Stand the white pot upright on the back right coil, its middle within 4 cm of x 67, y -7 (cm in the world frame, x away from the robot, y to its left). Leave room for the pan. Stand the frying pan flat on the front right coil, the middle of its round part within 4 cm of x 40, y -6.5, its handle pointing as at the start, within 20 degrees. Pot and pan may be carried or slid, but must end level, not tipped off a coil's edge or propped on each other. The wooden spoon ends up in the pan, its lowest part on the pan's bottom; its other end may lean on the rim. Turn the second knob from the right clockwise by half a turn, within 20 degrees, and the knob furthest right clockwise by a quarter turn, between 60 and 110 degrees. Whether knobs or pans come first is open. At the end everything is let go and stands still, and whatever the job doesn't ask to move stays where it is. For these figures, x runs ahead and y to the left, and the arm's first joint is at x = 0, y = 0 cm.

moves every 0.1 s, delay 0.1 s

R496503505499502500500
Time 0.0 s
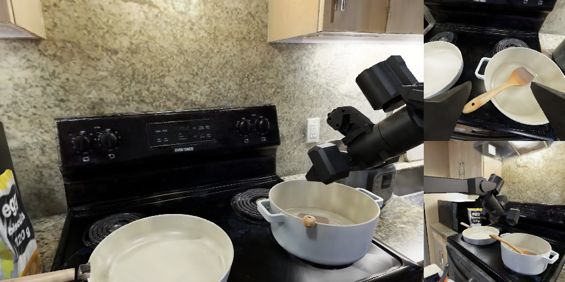C515 R553552374463566566587501549086

R485513519496506500500
R471525533493512499500
R459536539493516499500
R454543536494517498500
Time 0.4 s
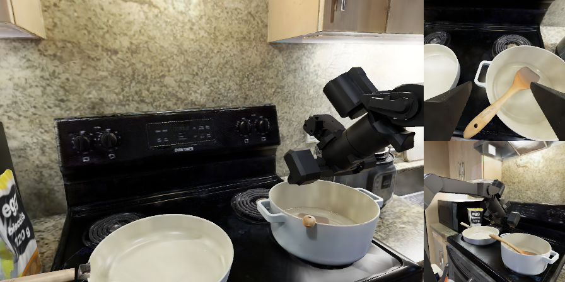C515 R544559383470571564592503539086

R458542527497514498500
R472529517499509498500
R488512507500504500500
R498501502
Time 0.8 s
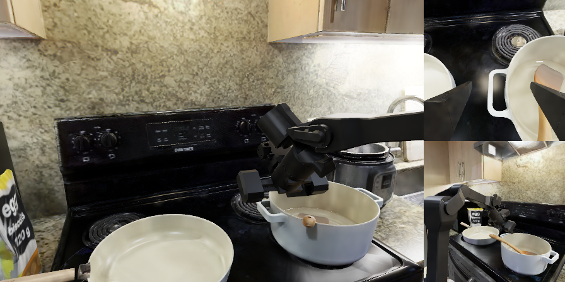C515 R530573392483574565597502524086

hold
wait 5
R499503502500500500474
R498507503500500499474
R498509503500500500487
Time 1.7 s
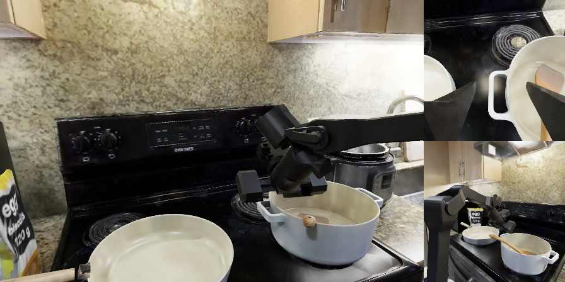C515 R530574393483574565597502523052

R499509502500500500508
R499508502
R499507501
R499505501
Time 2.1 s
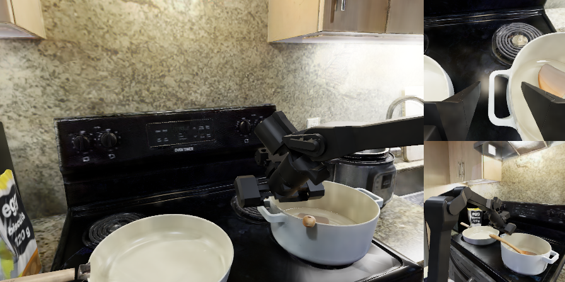C515 R529577393483574566597502523059

R499504501
R499505501
R499506501
R500506501
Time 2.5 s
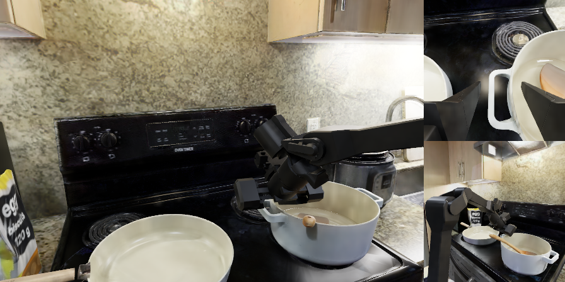C515 R529579394483574566597502523059

R500504501
R500506501
R499505501
R500506501
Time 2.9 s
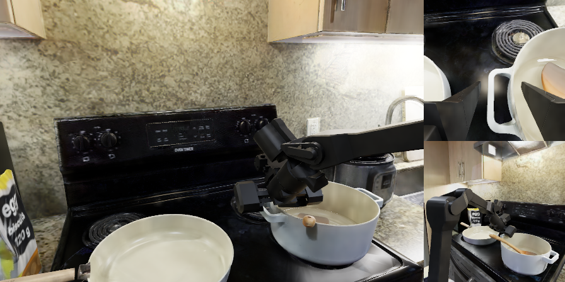C515 R529581394483574566597502522059

R500506501
R500505501
R499505501
R499503500
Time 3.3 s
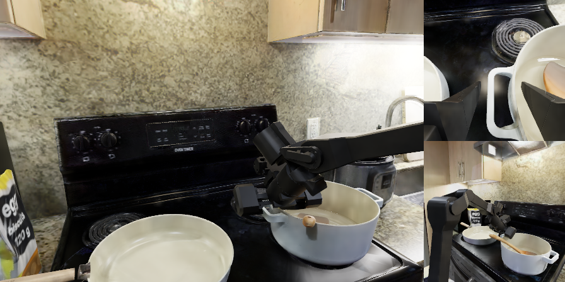C515 R529582395483574566597502522059

R500502500500500500460
R500501500500500500460
R500501500499500499460
R501501500499501499467
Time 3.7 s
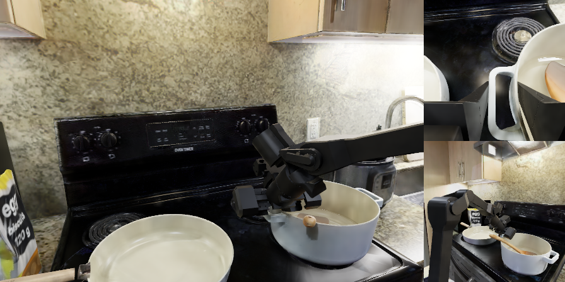C515 R529583395483574565597502523033

R500501500500500500467
R500500501500500500467
hold
hold
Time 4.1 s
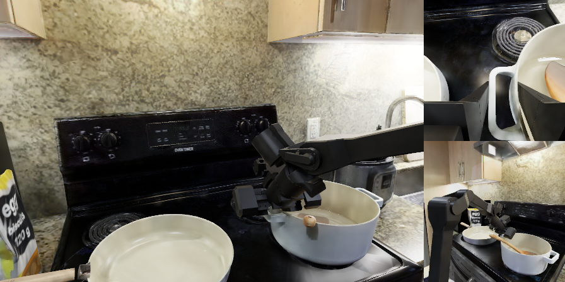C515 R529583395484574565597502523033

hold
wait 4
R500494502503500501490
R499488503506500501490
R499487503507500501490
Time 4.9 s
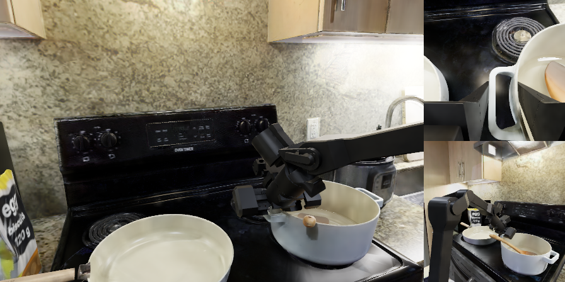C515 R529583395484573566598501522033

R496486508509500502490
R493486512511498503490
R491486514511498503490
R493489510508498503490
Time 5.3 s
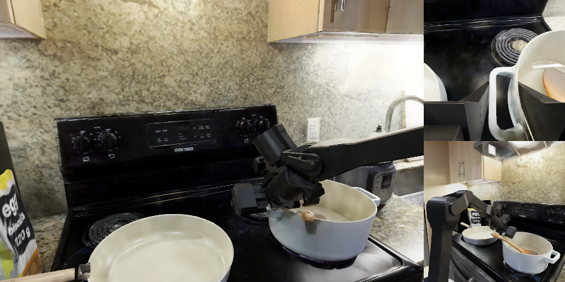C515 R528581398482566573597501523032

R492490510505497502490
R491492512503495501490
R489492513502494501490
R489491514503494501490
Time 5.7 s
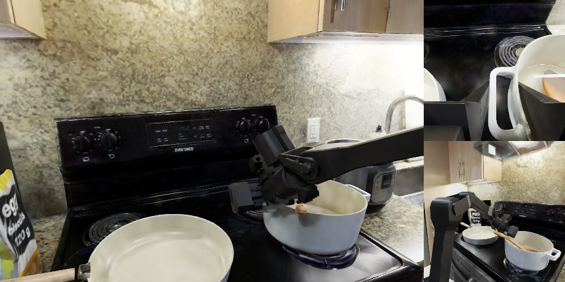C515 R525580403478563574596501528031

R489490514503494501490
R490493512502494501490
R491493512502493501490
R491493513501491501490
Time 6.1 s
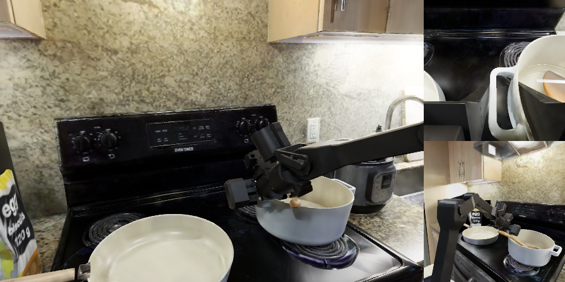C515 R522580407473562574594501534031

R490494513501489500490
R489494513501489500490
R490496513500489499490
R490494513500489500490
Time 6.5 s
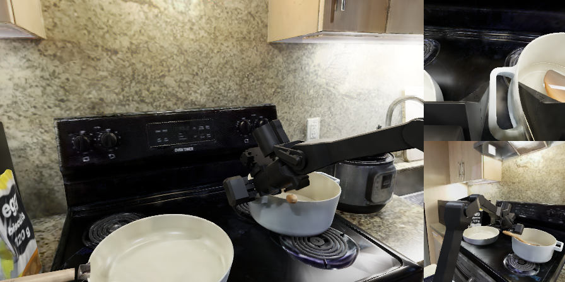C515 R519581412464563569589500546031

R490494513500489500490
R491494511501490500490
R491494511501489500490
R491495511500489500490
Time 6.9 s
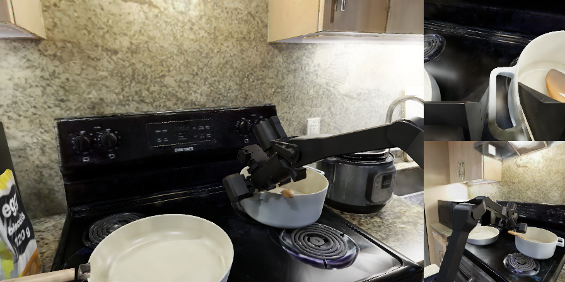C515 R517581417457565563582500557032

R490495511500489500490
R490495509500490500490
R494494506501494501490
R494494505501495501490
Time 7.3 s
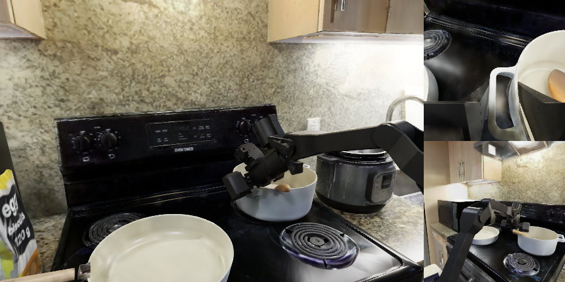C515 R515582421450567556574500567032

R493495506500494500490
R493495507500494500490
R493495506501494501490
R494495505501495501490
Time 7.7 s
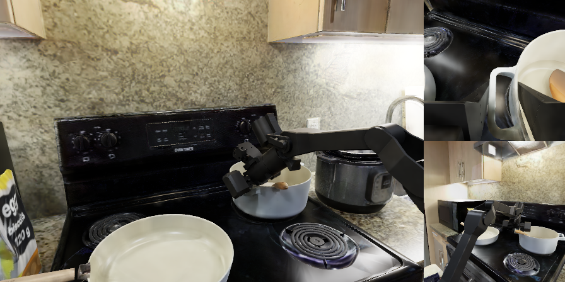C515 R514582424448568552570500571032

R493495504501494501490
R493495504501495501490
R495495502501497501490
R495495501
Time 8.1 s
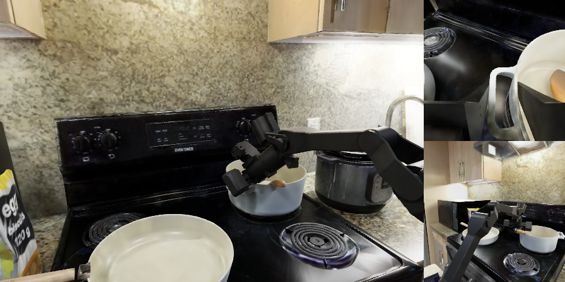C515 R512582426444567549566501575032

R496497502
R495496503
R495496503
R495496503
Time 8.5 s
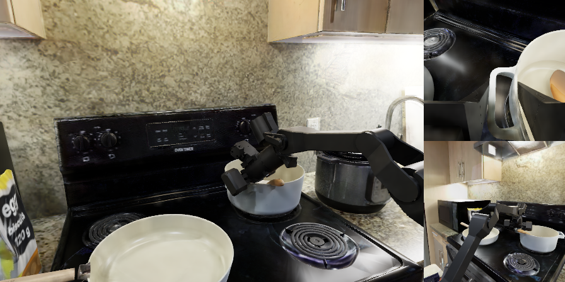C515 R511582428444567549566500575032

R496498503
R495498503500498500490
R495498503
R496499503
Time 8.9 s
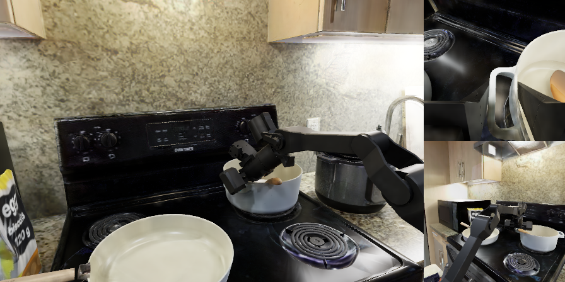C515 R510582429444567549566500575032

R496499502
R496499502
R498500501
R497499499
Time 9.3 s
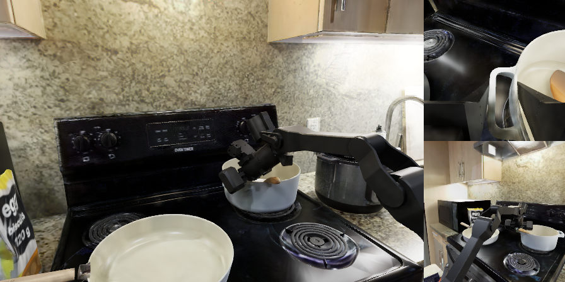C515 R510582430444567548565500576032

R498499499
R498500498
R498499499
R498500499
R498499499
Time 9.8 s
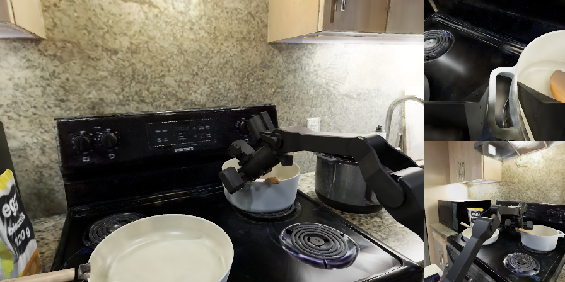C515 R510582431444567548565500576032

R498499499
hold
hold
hold
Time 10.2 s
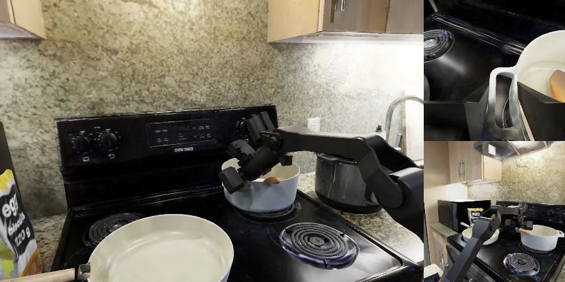C515 R510582431444567548565500576032

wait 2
R500500499500500500533
R500499499500500501533
R499500500500500500531
R502501502500501500510
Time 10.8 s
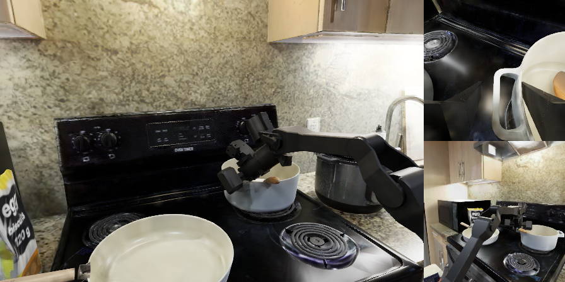C515 R508582429442566547564501577061

R504501502
R503502501
hold
hold
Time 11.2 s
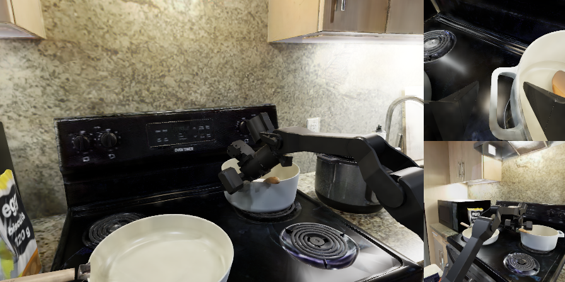C515 R509583430442566548564501576065

R501493498501500500500
R503490496501500501500
R504486495
R505487495501500501500
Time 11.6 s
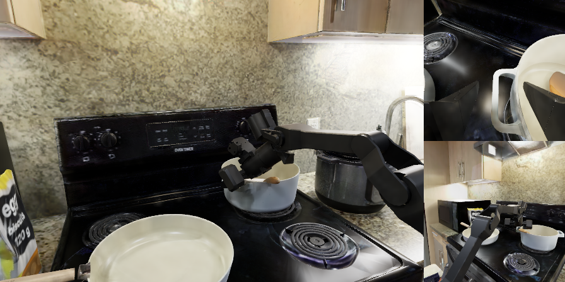C515 R509579429442565548564501577065

R503493497
R502492497501500501500
R503491496501500501500
R504486495502499502500
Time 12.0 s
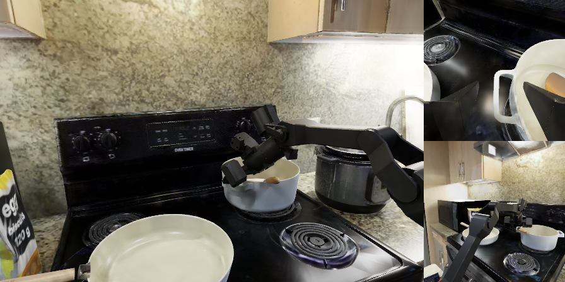C515 R511576428441564549564500576065

R505486495
R502493497
R501497499
hold
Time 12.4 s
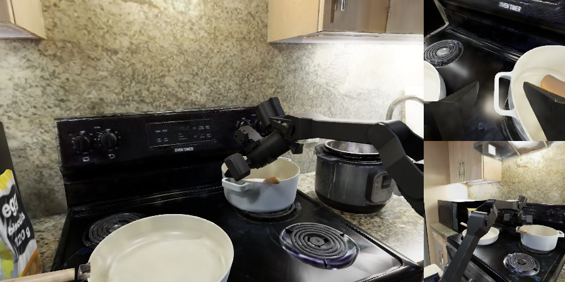C515 R512571426440562550564500577065

hold
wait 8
R500501500501500499500
R502500499504499497500
R505497498509498494500
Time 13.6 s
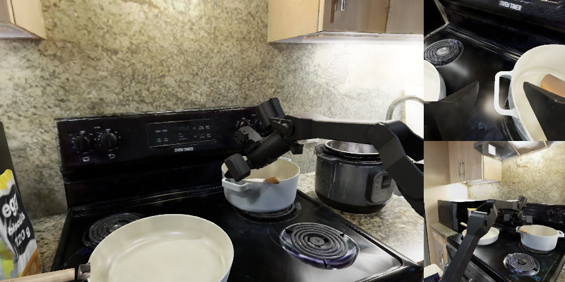C515 R512571426440563550564500577065

R508497497513497490500
R511496496516496487500
R514496493519495485500
R516497491520494482500
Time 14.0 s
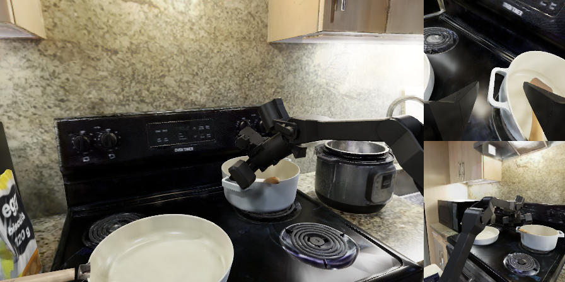C515 R516571424446561558558477578065

R518496489521494480500
R521498487521495478500
R523498485521496477500
R525500482520496477500
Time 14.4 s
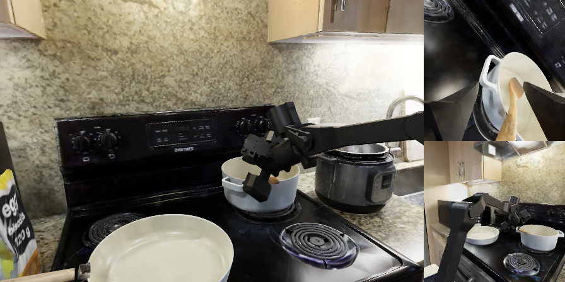C515 R525570419458554573536437568065

R525500481518497478500
R525502481516498479500
R523501482514499480500
R521501483512499482500
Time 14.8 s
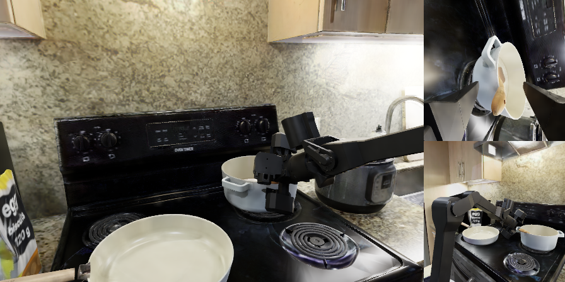C515 R535571412469547583512416552065

R518501485510499485500
R513501488507499489500
R508500493504500494500
R504499498502500497500
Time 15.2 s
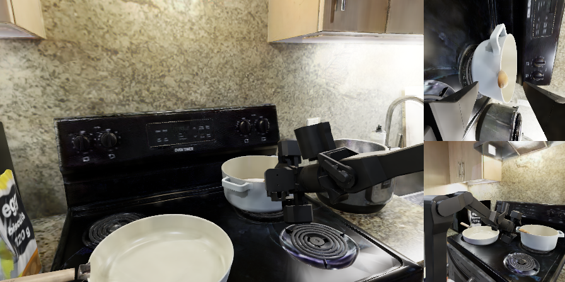C515 R541571408475542587497410543065

R501500499
hold
hold
hold
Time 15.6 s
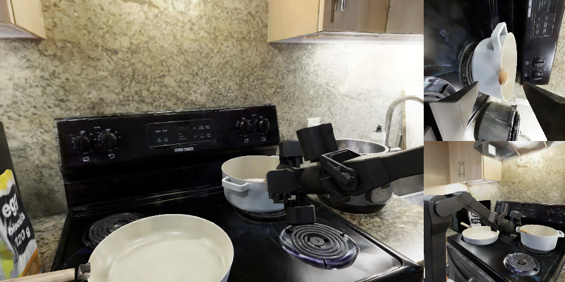C515 R541571407475542587496410542065

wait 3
R499501506500501500479
R499503511500501501479
R499504513500501500493
R498505511500500500509
R498503510500500500495
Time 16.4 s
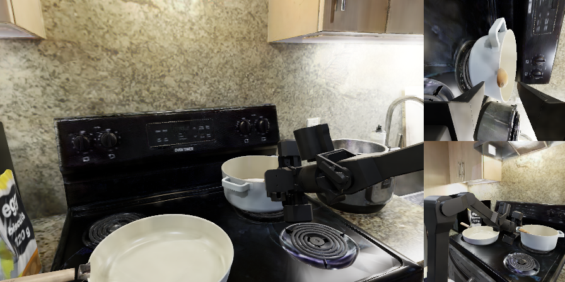C515 R541572411476542588497409542046

R498503510
R498503509
R499503508
R499503507
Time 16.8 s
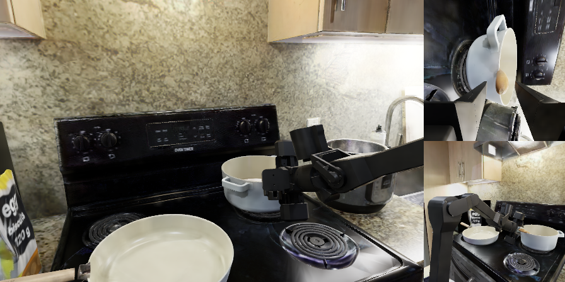C515 R540573415476542588497409542041

R498502506
R499501505
R499501505
R498502504
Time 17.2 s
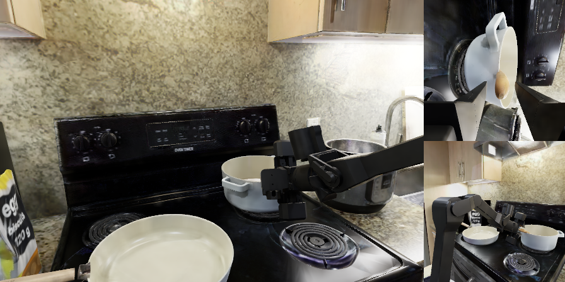C515 R540574417476542588497409542041

R499503504500501500500
R499502504
R499502505
R499502505
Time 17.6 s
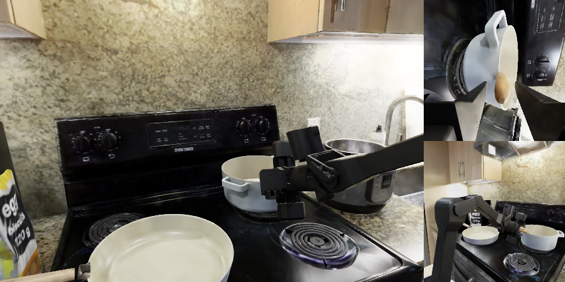C515 R540574418477542588497409542041

R499502505
R499502505
R499502505
R500502504
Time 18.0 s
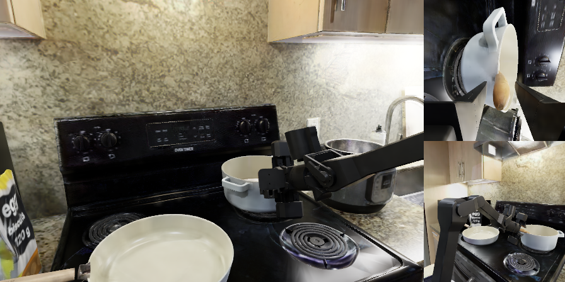C515 R540575420477542588498409542041

R499501504
R499501503500500500460
R499502501500500500460
R499501500500500500473
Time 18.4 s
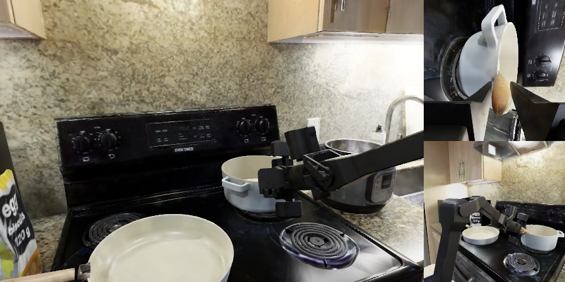C515 R540575422477541588498409542020

R500502500499500500486
R499500500500500500486
R499500500500500500486
hold
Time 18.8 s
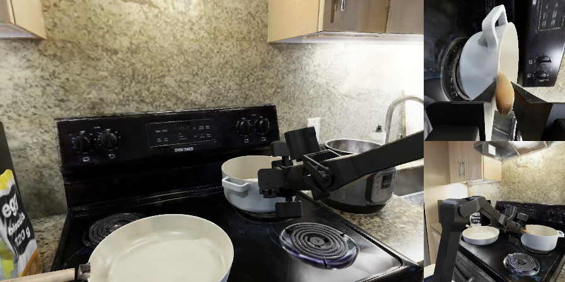C515 R539576422477542588498409542014

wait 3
R501496497501500500490
R501490494502500500490
R501487492503500500490
R502485492504500500490
R501485491504500501490
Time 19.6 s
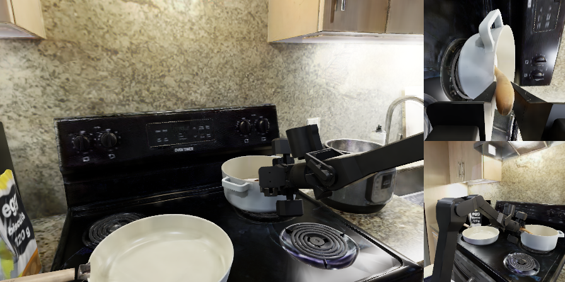C515 R540572419477539589498408540014

R501487492
R501490495
R500490495502500500490
R501487493504500500490
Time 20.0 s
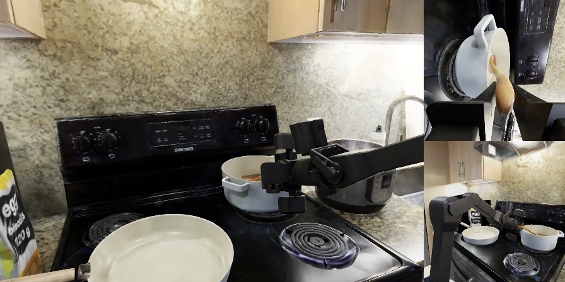C515 R540568417477537590498407537014

R502485492504500500490
R502486492503500501490
R500486491503500501490
R501487491503500500490
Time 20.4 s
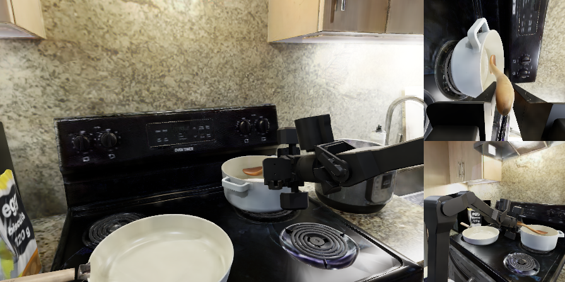C515 R540563414476532592499406533014

R501491494
R502491495502501500490
R501489494503501501490
R502485492504500501490
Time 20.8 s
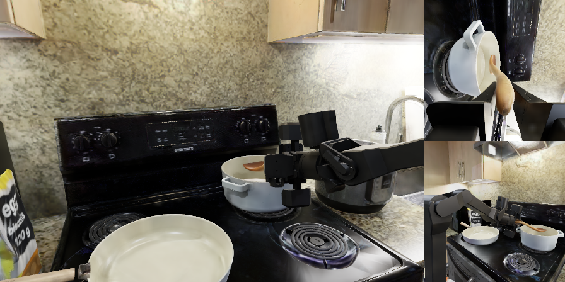C515 R541559411477530593499405530014

R502485492504500500490
R501486492503500500490
R501487492503500500490
R502491495
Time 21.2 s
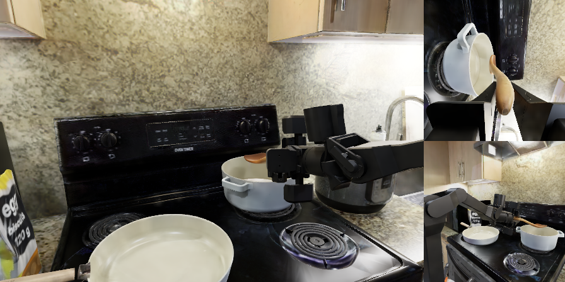C515 R541553408476525594500403525014

R500495497
hold
hold
hold
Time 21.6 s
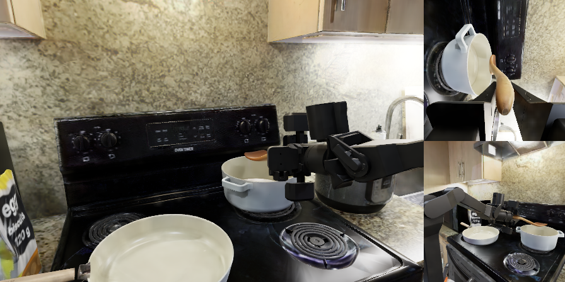C515 R541552407477524594500403525014

R500498500
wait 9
R501499501
R504500504501499497490
R507500507502497492490
R510499510503496488490
R512499513503495485490
